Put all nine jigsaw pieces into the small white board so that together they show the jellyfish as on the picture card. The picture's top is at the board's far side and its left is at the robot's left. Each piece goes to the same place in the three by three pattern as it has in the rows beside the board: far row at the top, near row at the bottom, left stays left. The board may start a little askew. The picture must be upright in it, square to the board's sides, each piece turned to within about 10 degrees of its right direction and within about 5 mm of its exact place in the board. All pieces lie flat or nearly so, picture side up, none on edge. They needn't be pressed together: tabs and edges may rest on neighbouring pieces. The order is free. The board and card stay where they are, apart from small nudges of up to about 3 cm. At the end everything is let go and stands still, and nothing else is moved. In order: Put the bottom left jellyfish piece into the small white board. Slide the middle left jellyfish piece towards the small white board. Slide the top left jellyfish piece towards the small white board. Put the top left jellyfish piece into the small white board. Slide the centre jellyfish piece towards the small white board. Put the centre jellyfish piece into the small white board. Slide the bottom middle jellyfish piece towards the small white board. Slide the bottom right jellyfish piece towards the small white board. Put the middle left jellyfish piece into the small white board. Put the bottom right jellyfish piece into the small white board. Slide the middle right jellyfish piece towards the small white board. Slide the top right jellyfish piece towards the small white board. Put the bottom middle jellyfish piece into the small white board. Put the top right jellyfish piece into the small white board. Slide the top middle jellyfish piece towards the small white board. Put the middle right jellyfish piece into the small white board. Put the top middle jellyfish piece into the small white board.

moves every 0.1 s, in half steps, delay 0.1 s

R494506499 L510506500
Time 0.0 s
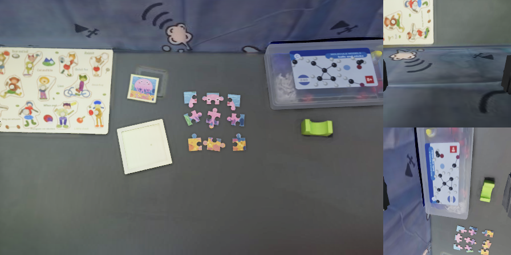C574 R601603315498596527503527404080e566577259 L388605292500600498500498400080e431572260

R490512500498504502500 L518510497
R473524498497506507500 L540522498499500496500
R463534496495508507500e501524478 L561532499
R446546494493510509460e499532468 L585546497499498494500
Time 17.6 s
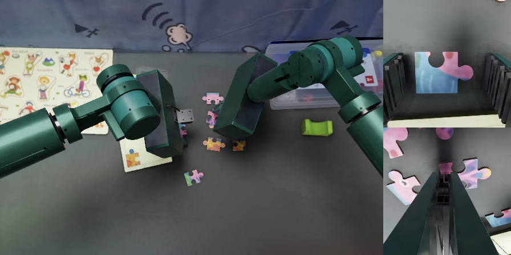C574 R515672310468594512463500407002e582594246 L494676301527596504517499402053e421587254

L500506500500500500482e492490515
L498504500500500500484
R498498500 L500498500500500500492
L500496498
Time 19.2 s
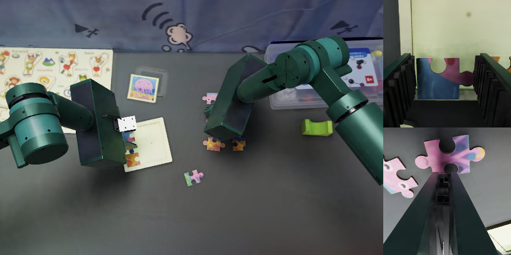C574 R510672310467594512463499407002e578592247 L465673295526596508523502403040e389599248

L500508498
hold
hold
hold
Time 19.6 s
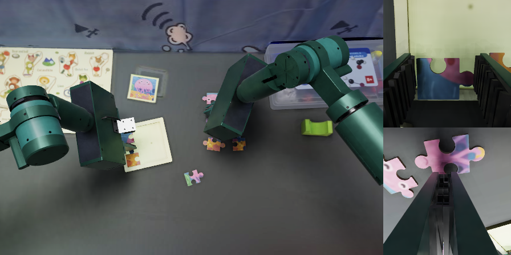C574 R510672310467594512463499407002e578593247 L465674295526596508523502403040e389599247

R504504497 L502502502
R508508497 L503504504498500498500
R508516497 L505504505496500499500
R507522495 L505504507
R506518497 L505502503498502500514
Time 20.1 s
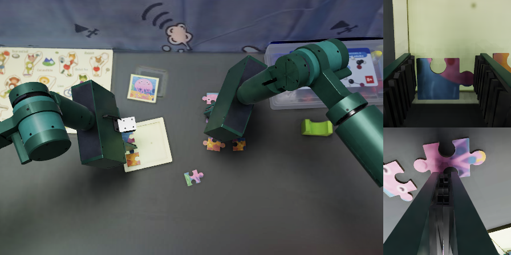C574 R510674309467594512464500407002e578593246 L465675296526596507523500403040e390598248

R502512500 L502500502498502500505
R497508496500498500500
R493506491500494500500
R487506484500488500500 L500492498
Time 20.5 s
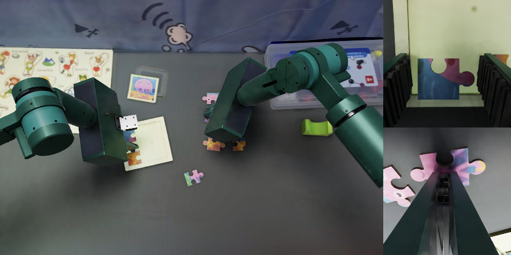C574 R510675310466593513465500406002e578593247 L466675296526596506522500403045e391598249

R480506477500482498500 L500484498
R478504475500482498500 L500480500
R480504473498482500500 L500480500
R481506471498480500500 L500488500
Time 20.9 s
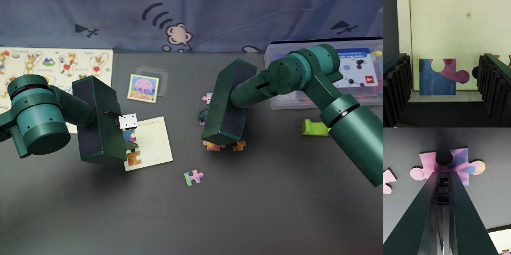C574 R505675307464593509479502402002e576591248 L466671296527596506522500402045e390597249

R479506471498480498500
R479506471498482498500
R479504471498482498500
R481504469498480498500
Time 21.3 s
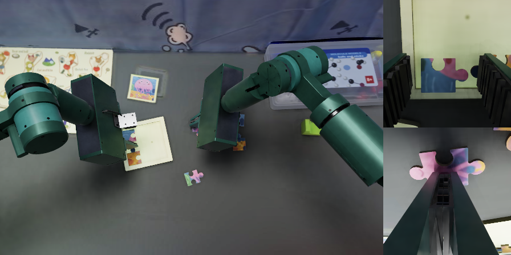C574 R500675303464593505491502400002e574589248 L466671296527596506522500402045e390597250

R479504471498480498500
R481506471498482498500
R481504471498482500500
R486504478498486500500
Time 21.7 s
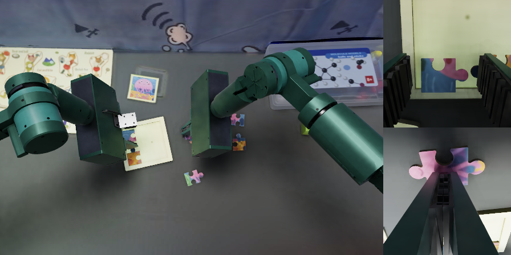C574 R496675298464593500505502400002e571587249 L466671296527596506522500402045e390597250

R491506483498490498500
R498494488
R501480492e515504504
R516478496500506498500e532518499 L516502500
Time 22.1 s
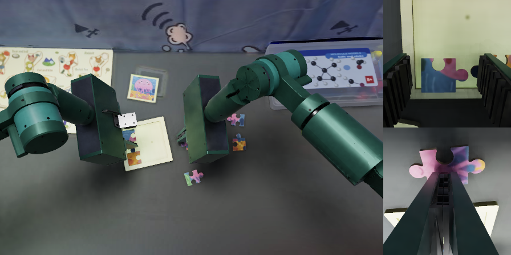C574 R495675293465594495510499401002e571587249 L466671296527596506522500402045e392597250

R525476504500514500500 L532500497502500500500
R552486508500530500500 L570498493506504499500
R577500510500544500500 L600500491506506501500
R587508511500546498500 L614498488506506499520e605494486
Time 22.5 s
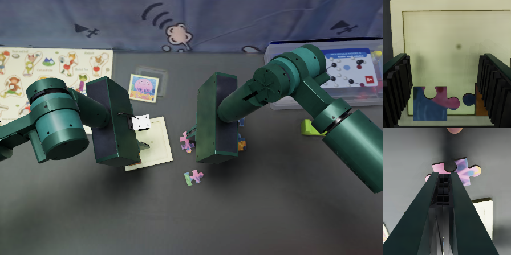C574 R504671295465594503489499401002e580594245 L478672295526596508521502402045e401596249

R585506511500546498500 L614496490506506499520e605488484
R560504507500534500500 L584502493502504500512
R539506502500520500500e513520470 L557506499
R516504501500508500500e499510482 L527510504498500500500
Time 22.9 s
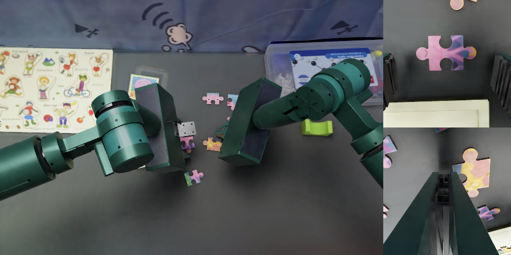C574 R518672298468594512464499407002e590601238 L496673293526596509518504402065e417594248

R504506499 L513510504496500499500
L503506504e501486518
Le496492515
hold
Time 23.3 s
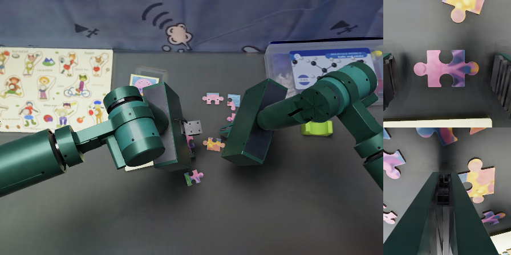C574 R518672298468594512463500407002e590602237 L497674294527596507518502402065e420591250

hold
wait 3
L502506500498500500500
L504510501496498501500
L506510501496498499500
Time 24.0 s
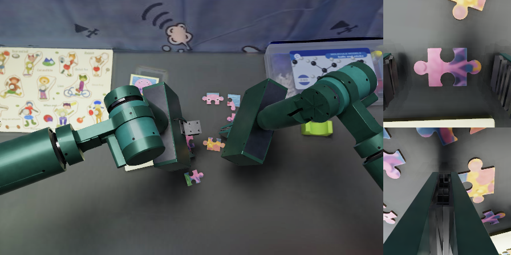C574 R518672298468594512463500407002e590602237 L498675294526596506519501402065e420590251

L506510501496498499500
L502510500498498500495
L502506500500500500495e498492512
L500506500500500500483e496492513
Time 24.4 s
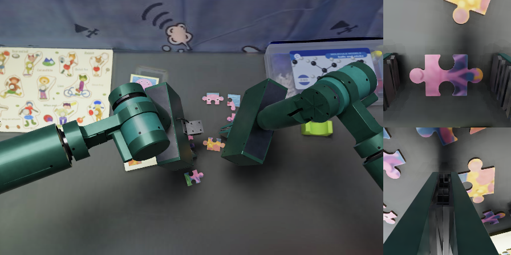C574 R518672298468594512463500407002e590602237 L499676294527596505520499402062e422589252

L500504500500500500484
R500498500 L500500500500500500492
R500496500 L500496498
R495496497 L496478499
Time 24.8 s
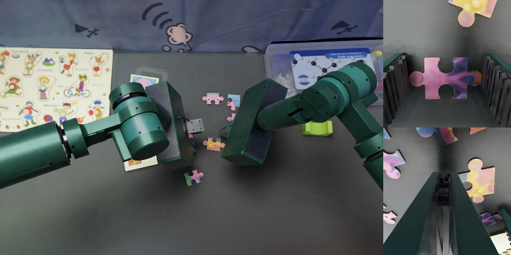C574 R518672298468594512463500407002e589602237 L499676295527596505519500402050e420589253

R489496492 L492460499
R475498486 L459472496500498500506
R467500481 L430488491502496500500
R471502484 L401502487502496502500
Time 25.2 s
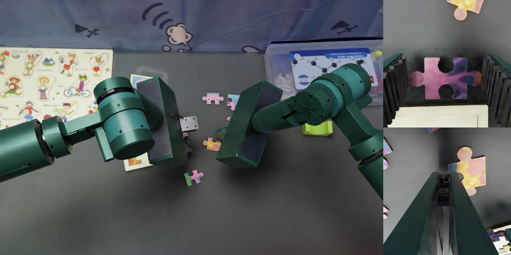C574 R514671295467594513463500407002e587602236 L492670293528596506521500402050e411592252

R480504489 L389504487504496501500
R491506495 L413512489e429534462
R498506498 L444518493e464526465
L477516495
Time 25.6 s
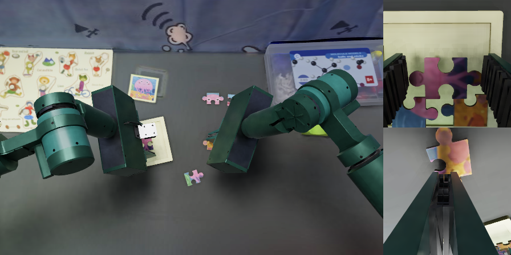C574 R511672294467594513463500407002e585601235 L474672291527596508522502403050e397598248

L494516499
L502508500
hold
hold
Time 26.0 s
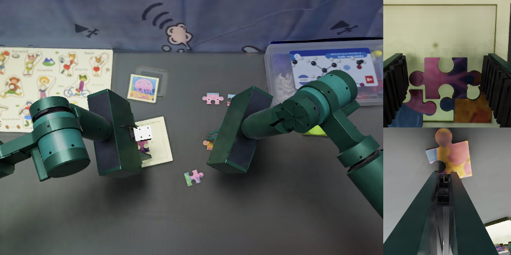C574 R511672294467594513463500407002e585601235 L473674291527596508523502403050e396600246

hold
R501502496 L501498504
R505506493 L501496508502500502500
R507514493 L504498510
R505520493 L506498513500502500500
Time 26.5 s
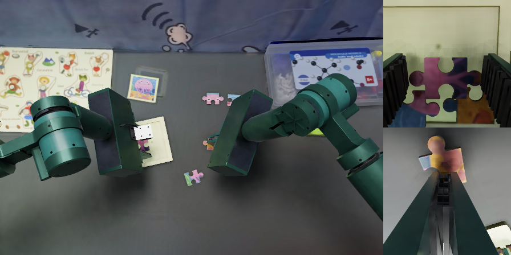C574 R511674293467594512463499407002e585602234 L473674292526596509523503403050e396599246

R503516495 L507502509
R502510498 L507506507496500499500
R500506500 L503504504
hold
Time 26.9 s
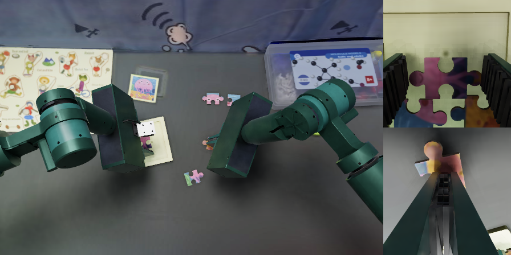C574 R511675293466593513463499407002e586602233 L474675293526596507522501402050e398598248

hold
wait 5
R498502498500498500500
R493502497500494498500 L500502500
R483502497500488498500
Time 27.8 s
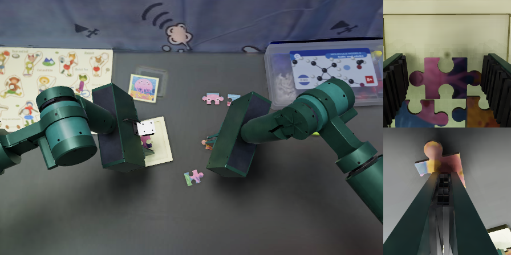C574 R510675293466593512465500406002e585602234 L474675294526596507522501402050e398598248

R475500498500484500500 L498502500
R473500496500482500500 L498502500498500500514
R473502496500482500500 L502502500498502500505
R473502496498482500500
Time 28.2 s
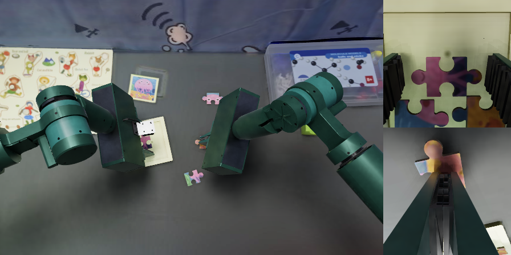C574 R505675293465593509477501403002e582599238 L474675294526596506521500402059e398598248

R473502494498482498500
R473502494500482498500 L500492502
R475502494500482500500 L500484500
R481502497500486500500 L500482500
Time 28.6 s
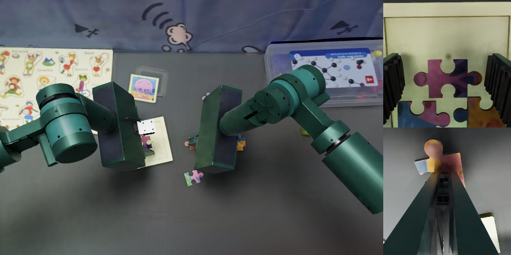C574 R499675292464593504490500400002e578595242 L475673294527596506521500402056e398598249

R488502498500492500500 L500482500
R495492497 L500490500
R500482498
R514478500500504500500 L511500490500496500500
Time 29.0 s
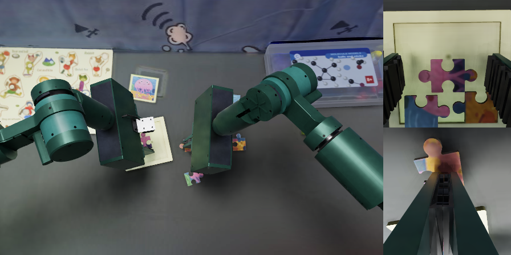C574 R498674290465594501494499400002e577595242 L475671294527596506521500402056e399598248

R527474502500508500500 L525500478502494500500
R559488505498520498500 L555502451504488499500
R584498509500530500500 L578502429506482499500
R597504509500532500500 L591500419506482499488e575526425
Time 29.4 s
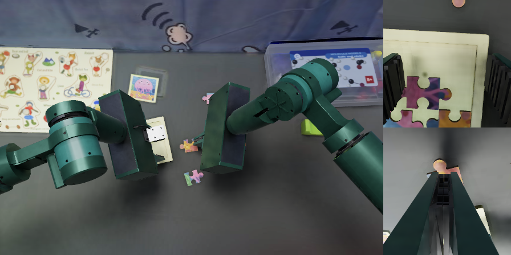C574 R509671292465594506480499402002e585599239 L485671285527596512531503405056e405600242

R597504509500532498500 L589502421504482501488e581518423
R570506507500522498500 L566506443500488500494
R543510503500512500500 L543510467498494498500
R520508501 L519514489496496501500
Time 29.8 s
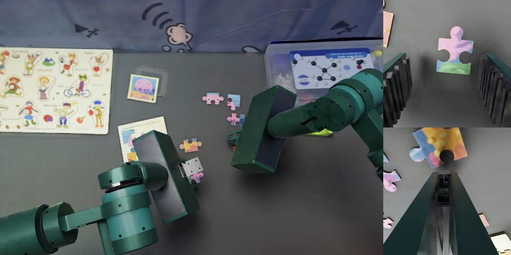C574 R524672293468594512464499407002e595604234 L499672274525596515541504409045e417603232

R504506499 L510514500
L503508504
Le498496510
Le498496510
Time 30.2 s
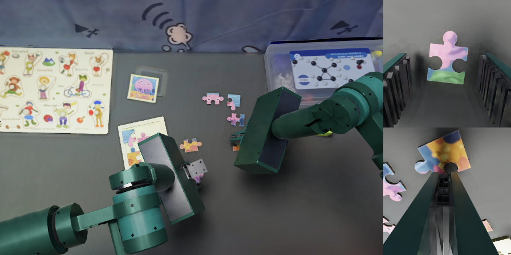C574 R524672294467594512463500407002e596604233 L500673273524596514542503409045e419602232

hold
hold
hold
R504504499 L504506499496508501500
R508508501 L506510501494514499500
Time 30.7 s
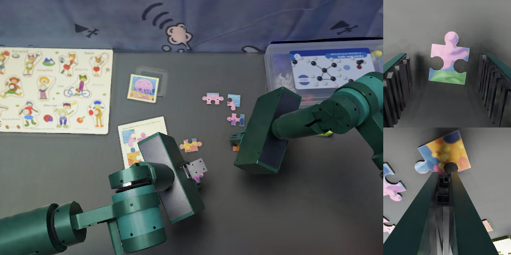C574 R524672294467594512463500407002e596604233 L500674273524596512539502408045e419602233

R510514500 L509510503496514499500
R508518499 L509512503496514501500
R506516499 L504510501498508500493
R502510500 L502506502500502500493
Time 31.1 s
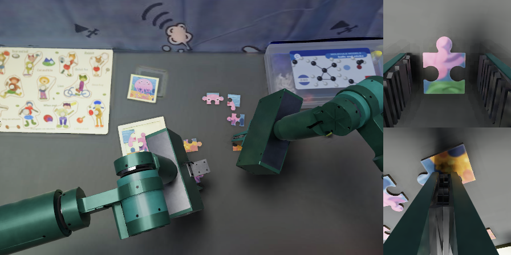C574 R525675294467593512463499407002e597605232 L502676274526596507531499405042e420600236

R497506496 L500506500500500500482
R495506491500498500500 L500504498500500500484
R487506484500494498500 L500500498500500500492
R482506476500492498500 L500496498
